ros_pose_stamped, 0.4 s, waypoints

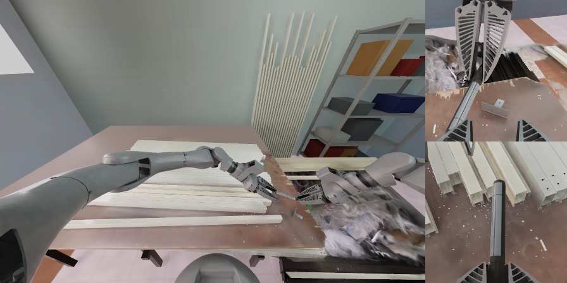R 392 -408 95, 22 45 -86, 90 -43 0, 16. L 399 -268 127, -21 -83 -52, -97 25 -1, 40. Base. Camera 52 26 652, 84 0 -54, 0 -100 0
right_pose: {position: {x: 0.3922, y: -0.4078, z: 0.0951}, orientation: {x: -0.817, y: -0.514, z: -0.222, w: 0.139}}
right_gripper: {position: 0.0161}
left_pose: {position: {x: 0.3994, y: -0.2680, z: 0.1270}, orientation: {x: 0.532, y: -0.690, z: 0.304, w: 0.386}}
left_gripper: {position: 0.0404}
base: {forward: 0.0000, left: 0.0000, turn_left: 0.000}

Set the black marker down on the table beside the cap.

right_pose: {position: {x: 0.3925, y: -0.4085, z: 0.0950}, orientation: {x: -0.820, y: -0.509, z: -0.222, w: 0.135}}
right_gripper: {position: 0.0000}
left_pose: {position: {x: 0.4185, y: -0.3024, z: 0.1137}, orientation: {x: 0.448, y: -0.789, z: 0.314, w: 0.281}}
left_gripper: {position: 0.0413}
base: {forward: -0.0003, left: 0.0000, turn_left: -0.001}
